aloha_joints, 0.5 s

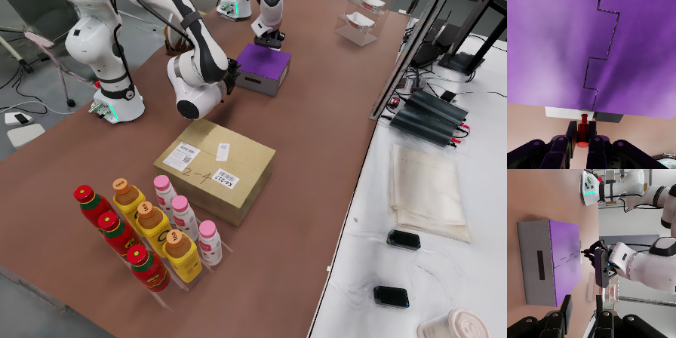R joints 21 9 -28 -140 77 91 121, 422 -313 231, -9 97 -20, -1 20 98, 30. L joints -48 42 -9 -79 17 86 16, 389 105 130, -15 55 -82, -97 -26 1, 13. Camera 846 -1122 841, -22 55 -80, 90 44 6
[-0.840, 0.734, -0.153, -1.373, 0.293, 1.508, 0.277, 0.15, 0.363, 0.155, -0.493, -2.452, 1.339, 1.586, 2.112, 0.35]

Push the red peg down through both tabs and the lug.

[-0.842, 0.754, -0.150, -1.379, 0.292, 1.532, 0.271, 0.00, 0.363, 0.155, -0.493, -2.452, 1.339, 1.586, 2.112, 0.35]
